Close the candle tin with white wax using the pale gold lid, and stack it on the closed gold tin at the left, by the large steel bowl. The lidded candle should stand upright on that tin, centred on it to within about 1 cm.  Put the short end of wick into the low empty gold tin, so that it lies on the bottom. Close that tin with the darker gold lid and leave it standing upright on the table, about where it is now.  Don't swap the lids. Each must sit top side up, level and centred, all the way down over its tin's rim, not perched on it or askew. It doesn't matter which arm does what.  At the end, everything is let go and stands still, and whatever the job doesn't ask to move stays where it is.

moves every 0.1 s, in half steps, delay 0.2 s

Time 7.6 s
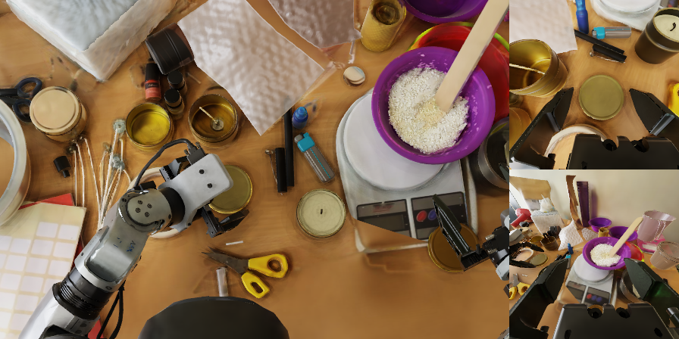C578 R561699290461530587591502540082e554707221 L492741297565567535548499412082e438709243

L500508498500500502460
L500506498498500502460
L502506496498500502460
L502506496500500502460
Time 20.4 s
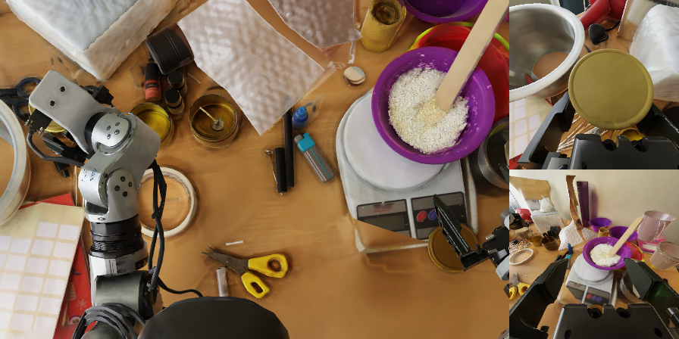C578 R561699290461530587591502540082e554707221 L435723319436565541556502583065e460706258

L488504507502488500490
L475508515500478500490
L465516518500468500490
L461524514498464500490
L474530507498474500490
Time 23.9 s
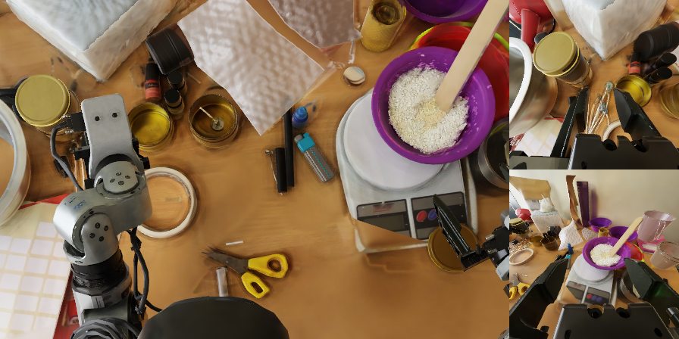C578 R561699290461530587591502540082e554707221 L452725313480571567597523504020e450707252

L580514462471588513500
L572516458471586515500
L573518448471584519500
L567516441473580523500
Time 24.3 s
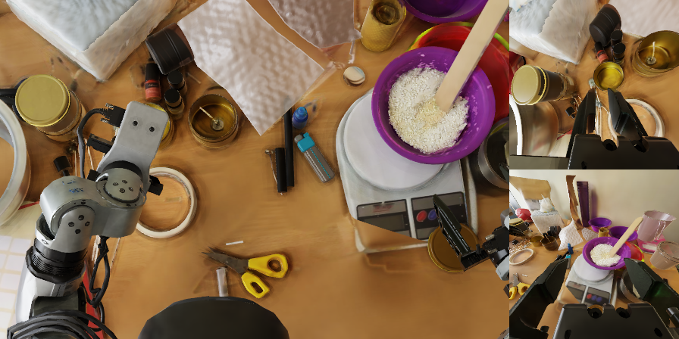C578 R561699290461530587591502540082e554707221 L464725308507580559582529451017e438698257

L568516431471578526500
L568516421468576528500
L573518406462570532500
L576520392456566536500
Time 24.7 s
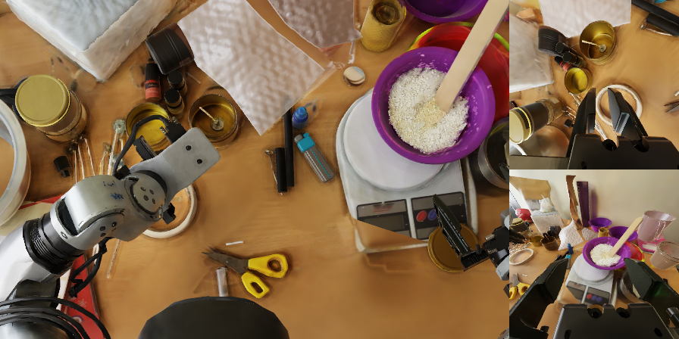C578 R561699290461530587591502540082e554707221 L477726298516589542544531416017e438686264

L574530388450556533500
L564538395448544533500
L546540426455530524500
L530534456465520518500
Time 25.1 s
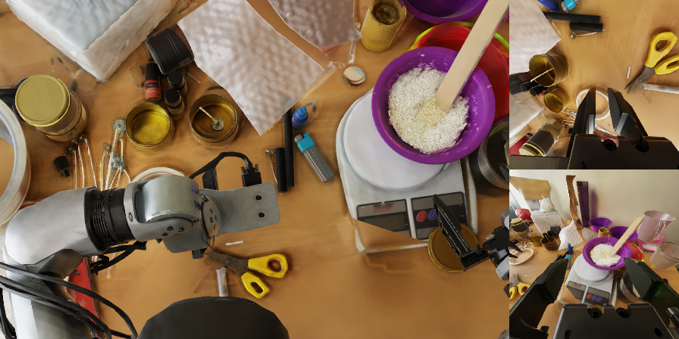C578 R561699290461530587591502540082e554707221 L489729282509598516507516402017e448678271

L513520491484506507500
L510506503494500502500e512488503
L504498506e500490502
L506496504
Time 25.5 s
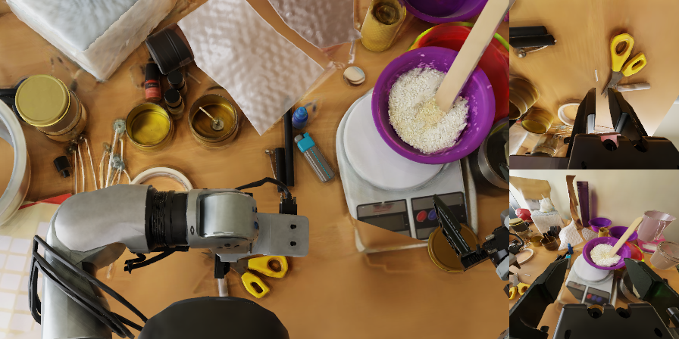C578 R561699290461530587591502540082e554707221 L492734276501600501497501400017e458676274

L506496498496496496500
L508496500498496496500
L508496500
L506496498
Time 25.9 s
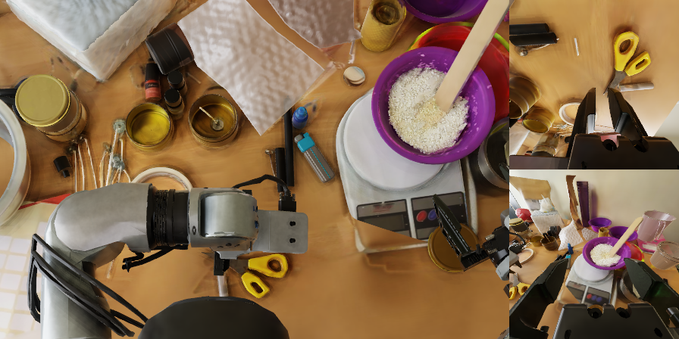C578 R561699290461530587591502540082e554707221 L492733277501600501497501400017e458675274

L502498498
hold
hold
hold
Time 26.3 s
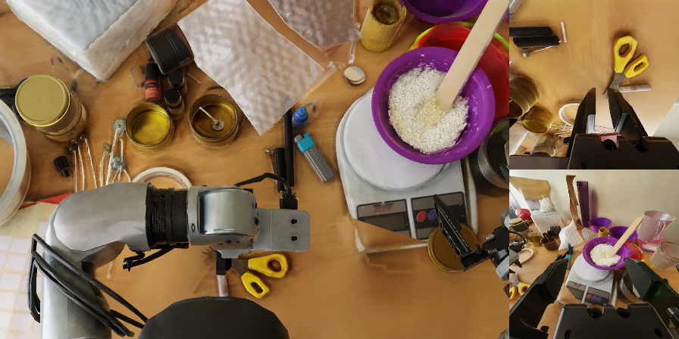C578 R561699290461530587591502540082e554707221 L493733277502600500499500400017e458675274

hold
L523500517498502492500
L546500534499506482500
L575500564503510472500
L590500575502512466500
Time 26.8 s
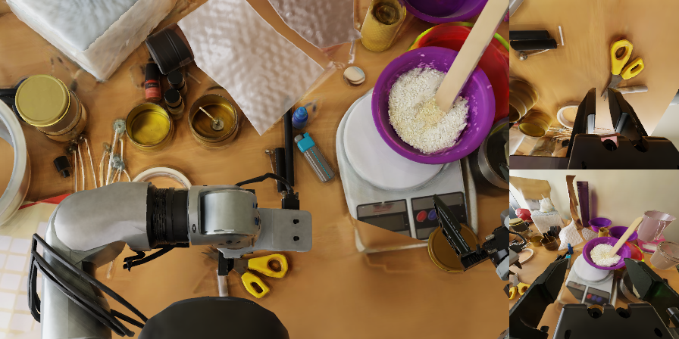C578 R561699290461530587591502540082e554707221 L498733279509600498497498400017e460674274

L584500573502512468500
L567498566503510474500
L536498542505506484500
L515496525504502494500
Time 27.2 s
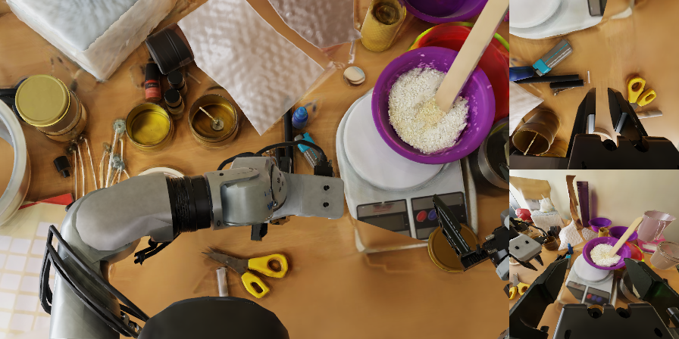C578 R561699290461530587591502540082e554707221 L511734288525597495491497400017e463672274

L499496512
L498498508
L498498506
L498498506
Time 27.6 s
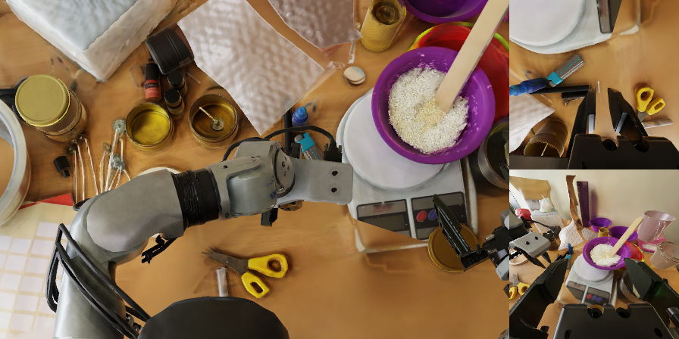C578 R561699290461530587591502540082e554707221 L513733290528596496491498400017e465673274

L500498504
hold
hold
hold
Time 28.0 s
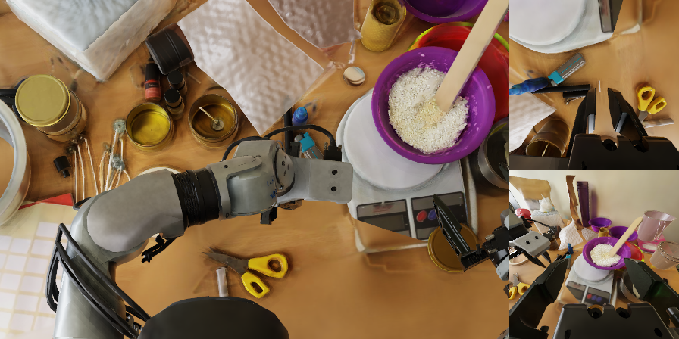C578 R561699290461530587591502540082e554707221 L513733291528596497491499400017e465673274

hold
L500518498502494502500
L500538494502488504500
L498550492500490504500
L498546496498494500500
L498534500
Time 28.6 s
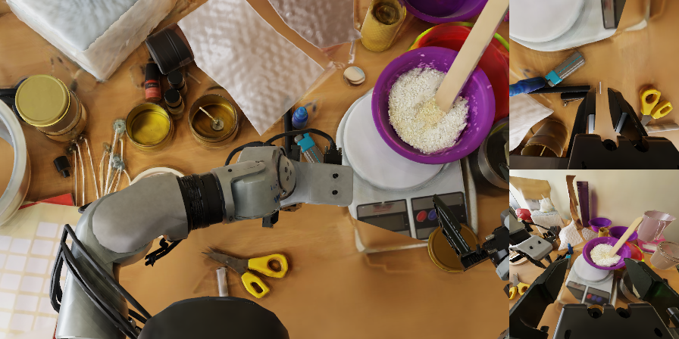C578 R561699290461530587591502540082e554707221 L513738291526597499494501400017e466675273

L498528502
L500518500
L500512498
L500508496
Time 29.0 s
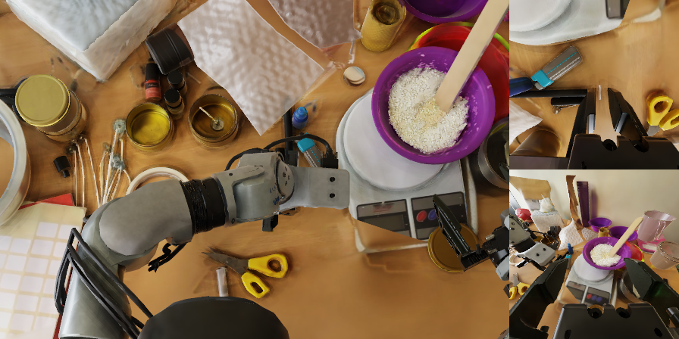C578 R561699290461530587591502540082e554707221 L513743291527596499495500400017e467679273

L498508496
L498508498498500502493
L498508500498500502493
L496508500498498502486
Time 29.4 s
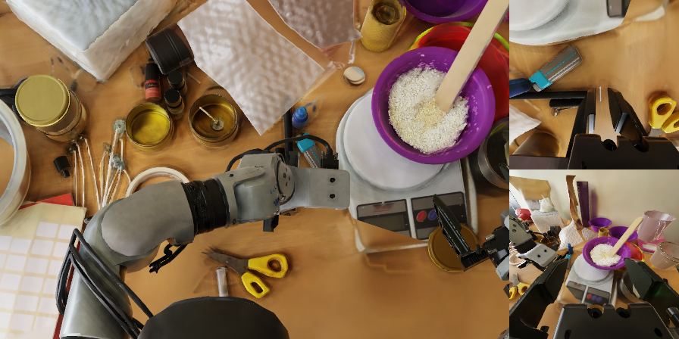C578 R561699290461530587591502540082e554707221 L513743291527596499495500400012e467679272

L496508496498498502490
L496508494
L496508492
L496508492
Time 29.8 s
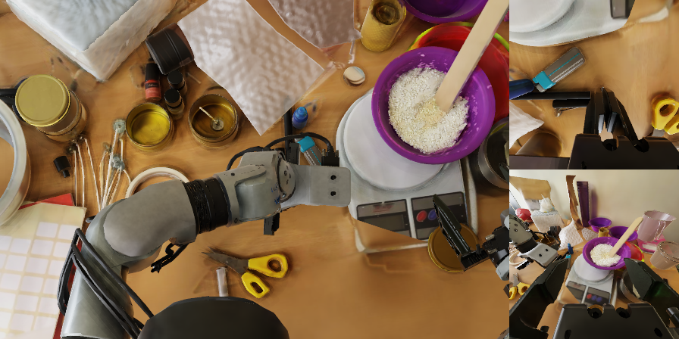C578 R561699290461530587591502540082e554707221 L513743292527596500495501400002e467679272

L497492490
L497478490
L498466492
L504460494
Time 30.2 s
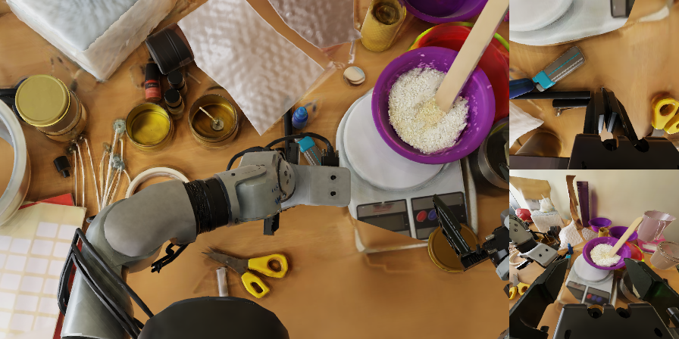C578 R561699290461530587591502540082e554707221 L512742291525597500496501400002e467678273

L504474494
L504486494
L504494496
L504494498
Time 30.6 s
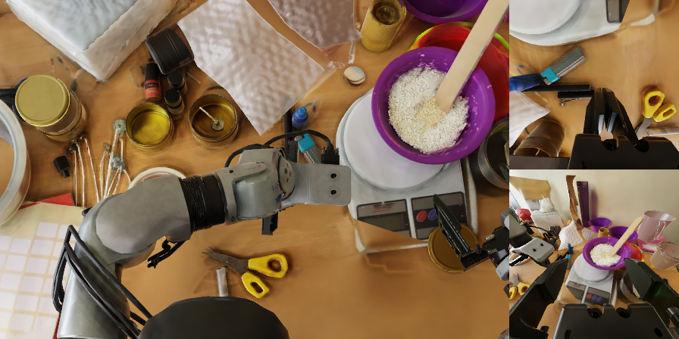C578 R561699290461530587591502540082e554707221 L512738291525597499496500400002e466676273

L504496498
L504496498
L504496498
hold
hold
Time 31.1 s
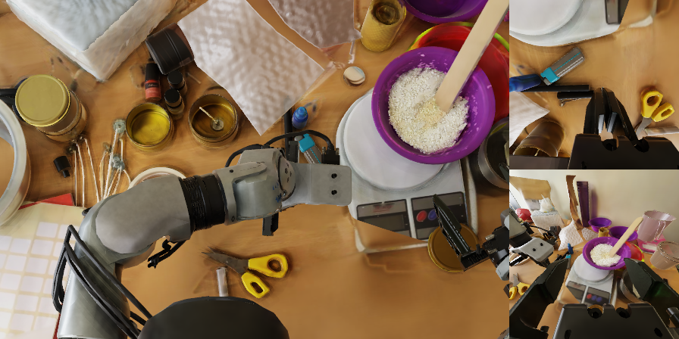C578 R561699290461530587591502540082e554707221 L513738291526597499496500400002e466676273

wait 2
L483484513502492496499
L469468526502484494499
L443454559502474492499
L432450577500472492499
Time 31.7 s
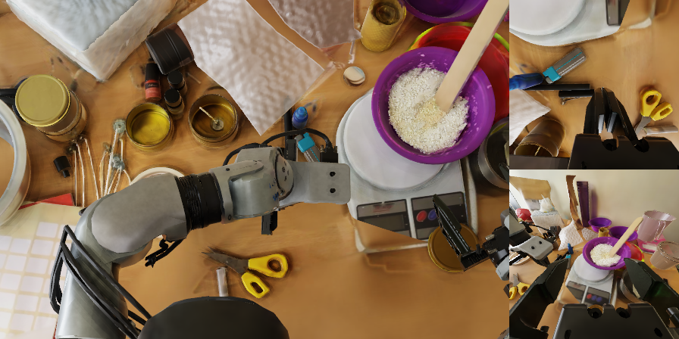C578 R561699290461530587591502540082e554707221 L508734294528596502503501400002e462673274

L411452591500466492499
L401454593503464490499
L380456574504462492499
L369456551504462492499
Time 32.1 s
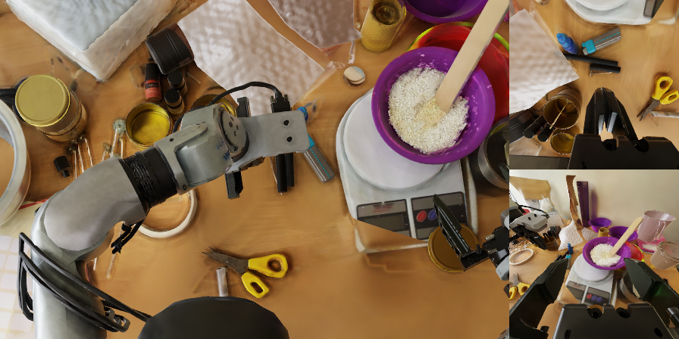C578 R561699290461530587591502540082e554707221 L496726307532594507521500402002e452669273

L366478531504462492499
L379498522503462488499
L415538524503468490499
L442564529502474492499e486552491
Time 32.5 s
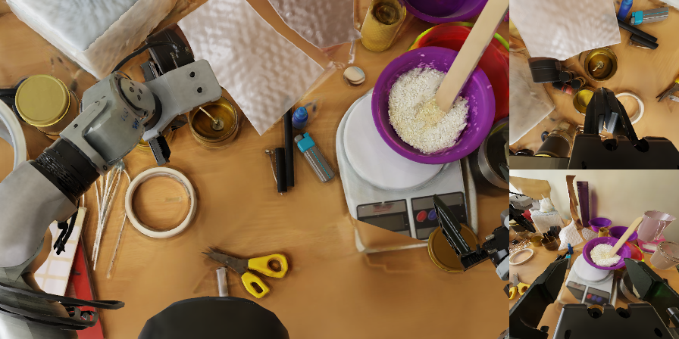C578 R561699290461530587591502540082e554707221 L469722315533592519548501412002e440669269

L479564527502486496499e510552503
L491546526504494498499
L501532518
L497534510
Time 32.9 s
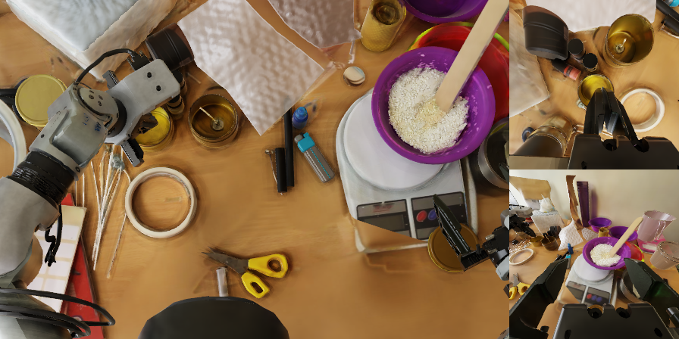C578 R561699290461530587591502540082e554707221 L466733318535591521555498416002e438675268

L496534504
L496534504
L494524504502498504514
L494514502502500504508
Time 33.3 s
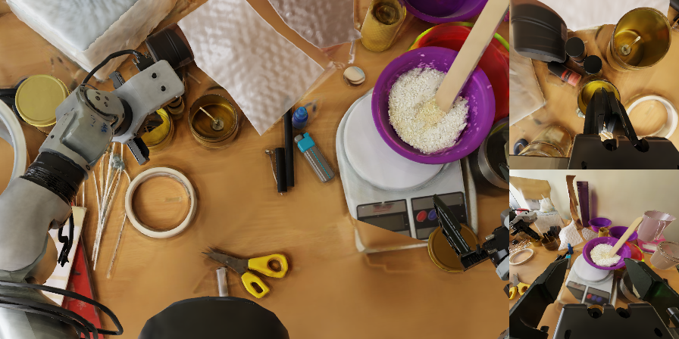C578 R561699290461530587591502540082e554707221 L466738319536591522555498416003e440678269

L492506500
L494506498
L492506498
L494506500
